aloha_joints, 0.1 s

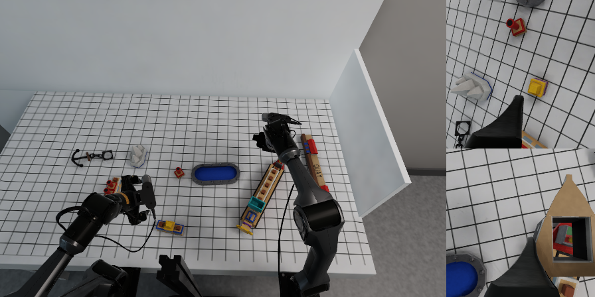R joints 17 105 -97 -15 65 35, 446 -209 183, 44 -10 -89, -23 -97 0, 61. L joints -24 54 -47 6 56 51, 223 218 188, 49 -17 -86, -86 -28 -43, 87. Camera -101 -35 988, 54 0 -84, 3 -100 2
[-0.419, 0.937, -0.812, 0.102, 0.978, 0.887, 0.87, 0.297, 1.828, -1.687, -0.258, 1.131, 0.604, 0.61]

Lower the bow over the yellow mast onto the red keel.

[-0.419, 0.937, -0.812, 0.102, 0.978, 0.887, 0.86, 0.267, 1.797, -1.636, -0.326, 1.119, 0.750, 0.49]
